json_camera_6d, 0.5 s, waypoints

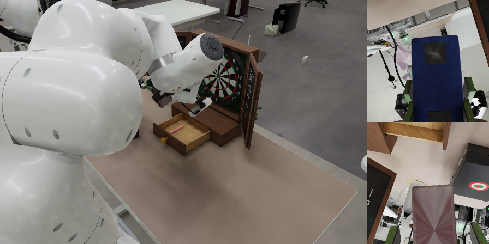R -59 -100 964, -36 21 91, -68 60 -41, 72. L -92 -129 977, 73 57 -38, 68 -60 41, 51. Camera 720, 0 -82 -58
{"right": {"position": [-0.059, -0.100, 0.964], "rotation": [0.632, 0.771, 0.076, -0.685, 0.601, -0.412], "gripper": 0.072}, "left": {"position": [-0.092, -0.129, 0.977], "rotation": [-0.003, 0.561, 0.828, 0.683, -0.603, 0.411], "gripper": 0.051}}

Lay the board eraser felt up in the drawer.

{"right": {"position": [-0.065, -0.096, 0.983], "rotation": [0.631, 0.771, 0.081, -0.684, 0.603, -0.410], "gripper": 0.072}, "left": {"position": [-0.092, -0.129, 0.978], "rotation": [-0.002, 0.561, 0.828, 0.684, -0.603, 0.411], "gripper": 0.011}}
